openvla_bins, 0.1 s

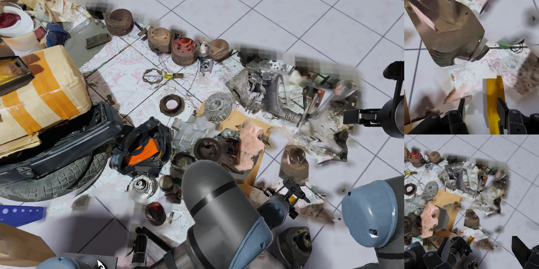R 361 -31 700, 5 0 100, 100 6 -5, 87. L 310 249 1244, 34 5 94, 71 63 -30, 48. Camera 1280, 1 -43 -90

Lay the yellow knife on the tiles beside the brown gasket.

128 128 128 128 128 128 254 132 129 130 129 129 127 175
